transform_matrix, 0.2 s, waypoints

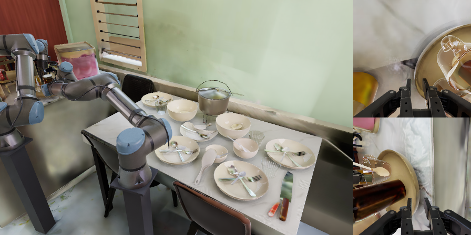R 520 519 88, 20 63 -75, -22 -71 -67, 28. L 618 745 99, -31 -5 -95, -39 -90 18, 27. Camera -670 -816 769, 82 28 -50, 33 -94 0
right matrix: 0.954 -0.223 0.202 0.520 -0.300 -0.712 0.634 0.519 0.002 -0.665 -0.746 0.088; gripper: 0.028
left matrix: 0.865 -0.394 -0.309 0.618 -0.429 -0.902 -0.051 0.745 -0.259 0.177 -0.950 0.099; gripper: 0.027

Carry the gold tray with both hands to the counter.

right matrix: 0.953 -0.224 0.204 0.520 -0.303 -0.712 0.633 0.513 0.003 -0.665 -0.747 0.103; gripper: 0.027
left matrix: 0.866 -0.395 -0.308 0.621 -0.429 -0.902 -0.051 0.744 -0.257 0.176 -0.950 0.115
